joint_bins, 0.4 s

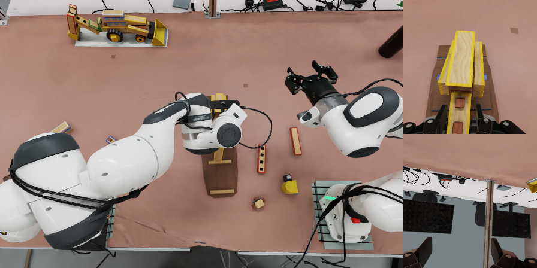R joints 30 -38 3 -162 -128 157 -46, 421 -285 355, 92 21 -32, -24 97 -6, 82. L joints -105 30 40 -119 14 150 -85, 316 -23 109, 46 2 -89, 4 -100 0, 44. Camera -49 27 1057, 31 3 -95, 0 -100 -3

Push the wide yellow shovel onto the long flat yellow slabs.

119 138 124 134 157 119 132 254 128 128 128 128 129 128 128 128
